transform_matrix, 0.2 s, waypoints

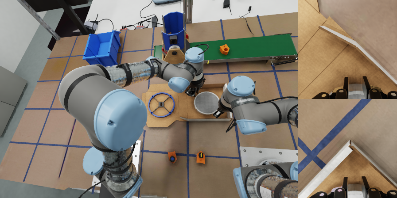R 293 -174 34, 5 5 -100, -73 69 0, 24. L 408 -51 30, -6 -4 -100, 73 -69 -1, 25. Camera -2 2 859, 40 24 -89, 9 -97 -22
right matrix: -0.684 -0.728 0.046 0.293 -0.726 0.686 0.050 -0.174 -0.068 0.001 -0.998 0.034; gripper: 0.024
left matrix: 0.684 0.728 -0.057 0.408 0.727 -0.686 -0.040 -0.051 -0.069 -0.014 -0.998 0.030; gripper: 0.025

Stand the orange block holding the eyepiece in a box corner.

right matrix: -0.684 -0.728 0.049 0.294 -0.726 0.686 0.050 -0.173 -0.070 -0.001 -0.998 0.058
left matrix: 0.684 0.728 -0.053 0.409 0.727 -0.686 -0.042 -0.052 -0.067 -0.010 -0.998 0.056; gripper: 0.024
